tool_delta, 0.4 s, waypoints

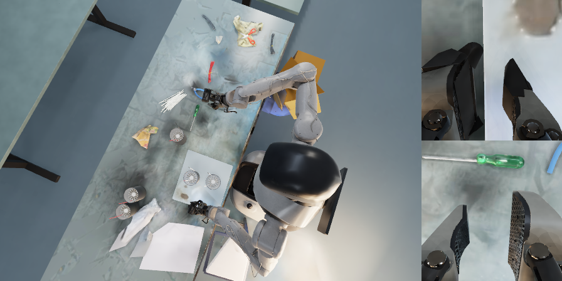R -16 1139 407, -66 74 15, 23 0 97, 26. L -142 1403 -209, -80 57 19, 31 13 94, 12. Camera 1424, -1 99 16, 100 1 0

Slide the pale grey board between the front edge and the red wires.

R500500500500500500499 L501532496495500499497
